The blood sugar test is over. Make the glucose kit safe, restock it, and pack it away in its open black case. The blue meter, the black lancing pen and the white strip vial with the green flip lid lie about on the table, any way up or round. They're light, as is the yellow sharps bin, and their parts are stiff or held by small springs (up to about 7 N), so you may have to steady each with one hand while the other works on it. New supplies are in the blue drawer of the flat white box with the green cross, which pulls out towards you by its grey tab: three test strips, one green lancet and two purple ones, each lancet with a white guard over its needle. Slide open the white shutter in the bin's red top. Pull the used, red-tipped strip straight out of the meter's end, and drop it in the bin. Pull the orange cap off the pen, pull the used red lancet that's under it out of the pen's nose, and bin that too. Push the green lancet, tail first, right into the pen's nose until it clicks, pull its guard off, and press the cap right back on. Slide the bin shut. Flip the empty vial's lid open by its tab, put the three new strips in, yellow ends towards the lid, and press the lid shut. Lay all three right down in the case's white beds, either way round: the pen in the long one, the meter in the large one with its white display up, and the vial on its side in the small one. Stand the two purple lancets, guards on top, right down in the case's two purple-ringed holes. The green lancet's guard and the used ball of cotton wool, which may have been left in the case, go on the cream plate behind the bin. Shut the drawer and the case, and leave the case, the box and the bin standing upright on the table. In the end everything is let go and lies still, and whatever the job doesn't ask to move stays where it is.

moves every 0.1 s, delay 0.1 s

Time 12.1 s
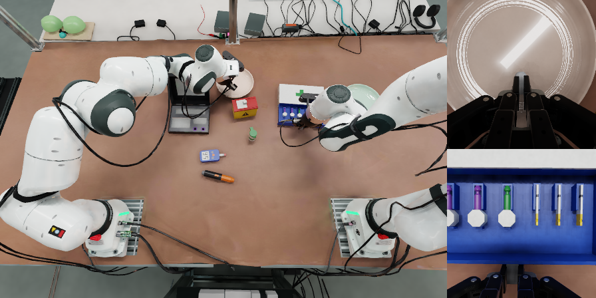C571 R591733354502599514599500489015e624575290 L507730414527592526569500428008e416620320

L504504510502499498493
L504504507501498498493
L503503504
L502501502
L502498499
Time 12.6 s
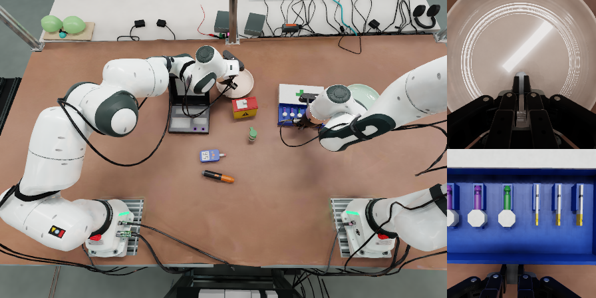C571 R591733354502599514599500489015e624575290 L508732416528592529570501429008e417622320

L501497498
L500497498
L498498498
L497499499
L497499499
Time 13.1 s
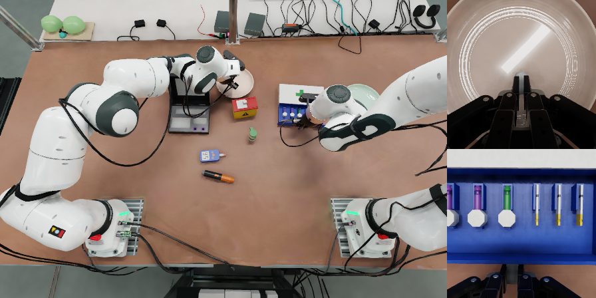C571 R591733354502599514599500489015e624575290 L508731417529591529570500429008e417623320

L497499498
L498499498
L498500497
L498500497
L498500497
L498500497
L498500497
L498499498
L498499498
L498498499
